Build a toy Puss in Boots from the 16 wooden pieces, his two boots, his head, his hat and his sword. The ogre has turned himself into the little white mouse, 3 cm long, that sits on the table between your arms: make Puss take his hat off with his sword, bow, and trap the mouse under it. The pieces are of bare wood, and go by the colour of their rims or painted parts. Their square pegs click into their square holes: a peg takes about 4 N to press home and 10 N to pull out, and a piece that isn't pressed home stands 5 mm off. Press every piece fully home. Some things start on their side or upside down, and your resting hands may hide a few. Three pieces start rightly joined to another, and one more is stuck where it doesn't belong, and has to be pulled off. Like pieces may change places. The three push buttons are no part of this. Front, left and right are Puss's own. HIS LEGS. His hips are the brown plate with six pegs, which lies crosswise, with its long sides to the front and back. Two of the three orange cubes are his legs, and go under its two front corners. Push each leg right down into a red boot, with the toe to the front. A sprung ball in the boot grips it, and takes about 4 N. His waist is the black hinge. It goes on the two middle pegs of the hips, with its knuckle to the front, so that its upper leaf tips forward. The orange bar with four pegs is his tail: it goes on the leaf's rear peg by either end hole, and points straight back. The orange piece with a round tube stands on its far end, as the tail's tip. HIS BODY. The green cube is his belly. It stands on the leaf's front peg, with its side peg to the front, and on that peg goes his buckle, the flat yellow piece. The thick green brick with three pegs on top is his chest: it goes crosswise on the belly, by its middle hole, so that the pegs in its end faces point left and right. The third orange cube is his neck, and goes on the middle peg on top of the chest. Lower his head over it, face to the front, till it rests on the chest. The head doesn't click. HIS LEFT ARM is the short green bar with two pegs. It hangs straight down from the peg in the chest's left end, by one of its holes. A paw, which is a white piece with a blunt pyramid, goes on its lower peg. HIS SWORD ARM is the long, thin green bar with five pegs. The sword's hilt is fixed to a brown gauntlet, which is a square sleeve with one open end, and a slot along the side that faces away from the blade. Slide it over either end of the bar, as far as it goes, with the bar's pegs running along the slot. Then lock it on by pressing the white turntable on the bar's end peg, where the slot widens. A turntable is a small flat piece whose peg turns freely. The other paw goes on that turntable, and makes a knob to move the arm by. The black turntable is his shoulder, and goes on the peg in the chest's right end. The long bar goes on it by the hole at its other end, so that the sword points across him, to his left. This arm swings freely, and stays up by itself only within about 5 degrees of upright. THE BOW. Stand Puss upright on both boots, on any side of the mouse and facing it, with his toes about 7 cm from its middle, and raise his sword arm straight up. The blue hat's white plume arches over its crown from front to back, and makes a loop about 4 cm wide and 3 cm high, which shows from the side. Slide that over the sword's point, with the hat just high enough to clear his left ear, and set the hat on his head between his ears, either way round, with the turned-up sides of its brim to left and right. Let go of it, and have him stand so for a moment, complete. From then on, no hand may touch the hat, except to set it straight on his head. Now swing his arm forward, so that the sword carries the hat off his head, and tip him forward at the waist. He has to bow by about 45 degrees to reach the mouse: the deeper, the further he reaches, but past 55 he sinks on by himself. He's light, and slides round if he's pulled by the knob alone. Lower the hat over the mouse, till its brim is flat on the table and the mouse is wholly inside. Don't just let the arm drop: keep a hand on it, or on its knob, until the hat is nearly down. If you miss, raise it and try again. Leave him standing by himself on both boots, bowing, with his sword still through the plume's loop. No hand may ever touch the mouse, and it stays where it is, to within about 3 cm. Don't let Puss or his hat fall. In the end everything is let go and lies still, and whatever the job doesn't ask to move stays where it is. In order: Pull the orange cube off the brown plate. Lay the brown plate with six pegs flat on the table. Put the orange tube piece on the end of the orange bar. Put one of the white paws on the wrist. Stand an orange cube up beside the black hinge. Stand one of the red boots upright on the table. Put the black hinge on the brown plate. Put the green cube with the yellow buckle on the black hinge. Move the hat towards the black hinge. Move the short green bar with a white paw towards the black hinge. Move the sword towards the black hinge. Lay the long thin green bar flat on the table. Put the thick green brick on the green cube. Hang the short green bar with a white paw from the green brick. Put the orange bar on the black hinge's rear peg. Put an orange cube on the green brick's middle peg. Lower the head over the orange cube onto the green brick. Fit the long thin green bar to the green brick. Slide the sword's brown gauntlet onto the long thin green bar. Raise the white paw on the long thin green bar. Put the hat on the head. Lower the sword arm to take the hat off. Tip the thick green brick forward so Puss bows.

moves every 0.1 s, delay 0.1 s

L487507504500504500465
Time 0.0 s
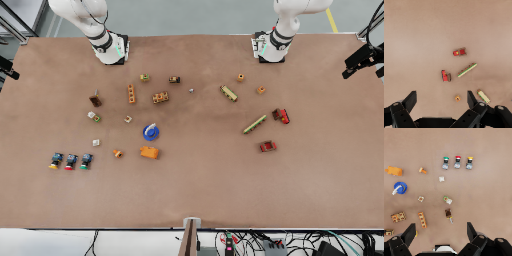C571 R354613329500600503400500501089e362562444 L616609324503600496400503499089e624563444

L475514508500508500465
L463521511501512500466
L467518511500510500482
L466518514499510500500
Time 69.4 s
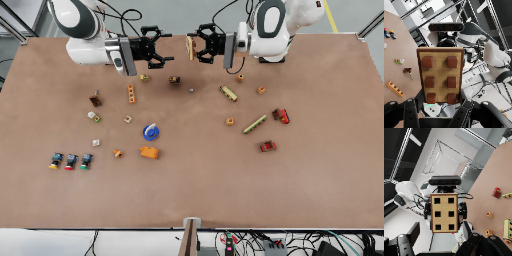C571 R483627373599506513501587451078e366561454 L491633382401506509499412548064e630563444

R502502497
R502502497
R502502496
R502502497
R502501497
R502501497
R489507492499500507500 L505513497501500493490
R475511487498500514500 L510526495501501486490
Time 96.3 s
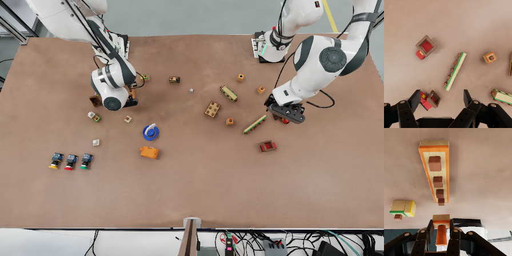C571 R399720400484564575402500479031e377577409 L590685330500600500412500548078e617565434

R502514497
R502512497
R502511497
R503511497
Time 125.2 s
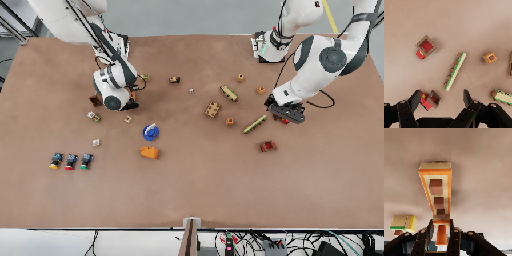C571 R400727398486571569402502479031e378578408 L590685330500600500412500548078e617565434

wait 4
R501503500
R501505500
R501505500
R501505500
R501505500500500500515
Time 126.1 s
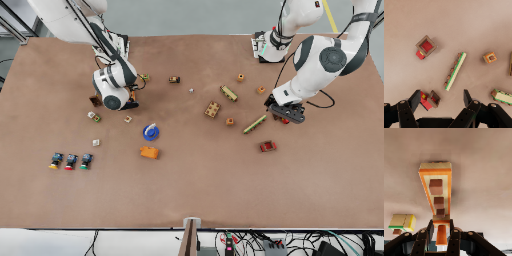C571 R400727398486571570402502479031e378578409 L590685330500600500412500548078e617565434

R501505500500500500515
R501505500500500500515
R501505499500500500508
R501505499
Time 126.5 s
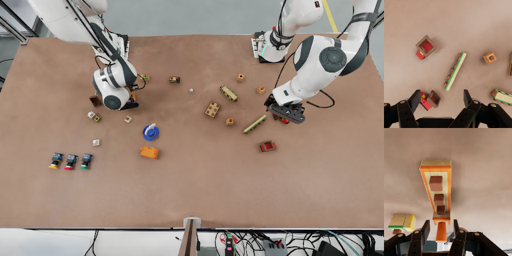C571 R400727398486570570402502479046e378578409 L590685330500600500412500548078e617565434

R501505499
R501505499
R501504498
R501503498
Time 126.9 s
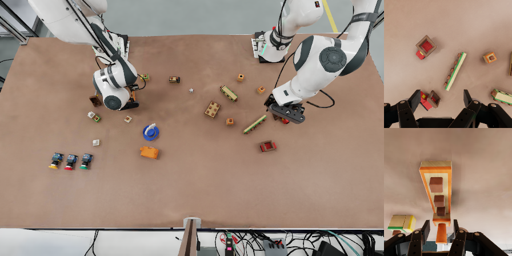C571 R400728398486570570402502479046e378578408 L590685330500600500412500548078e617565434

R501501498
R501500498
R502495493
R502490489
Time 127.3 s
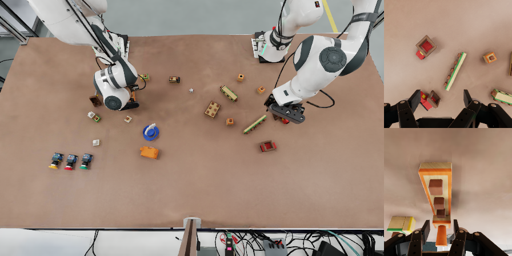C571 R400728398486571570402502479046e378579408 L590685330500600500412500548078e617565434

R505477477
R506464468
R500462460497500501508
R494464456492500500508
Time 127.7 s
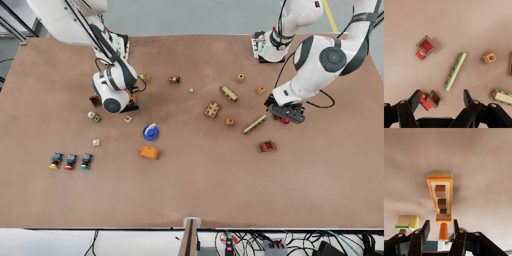C571 R402723390487572569402502479046e378578408 L590685330500600500412500548078e617565434

R487468457489501500508
R481472461489501500500
R478476461489501500500
R477480460488502499500
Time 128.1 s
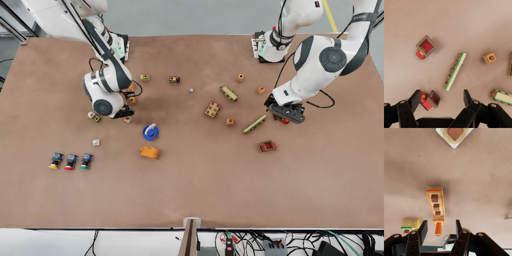C571 R399717376487579560402500480054e376576411 L590685330500600500412500548078e617565434

R482486472492501499500
R481488471492501498500
R480489468491501498500
R477489462489501498500
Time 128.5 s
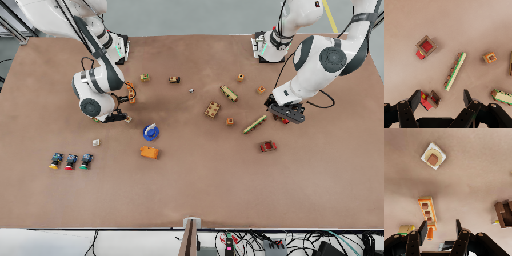C571 R394715366489584553402499481054e374575412 L590685330500600500412500548078e617565434

R482489472492501499500
R480489471492501499500
R480489468491501499500
R477489462489501498500
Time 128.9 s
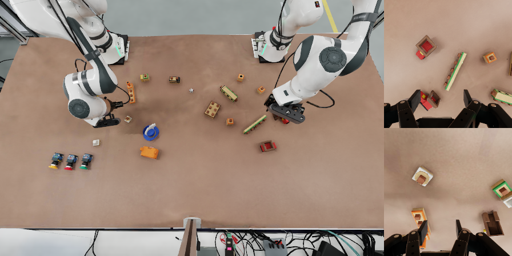C571 R388715355490589545402498482054e372575412 L590685330500600500412500548078e617565434

R481490472492501498500
R479490471492501498500
R478491468491501499500
R476492462489501499500
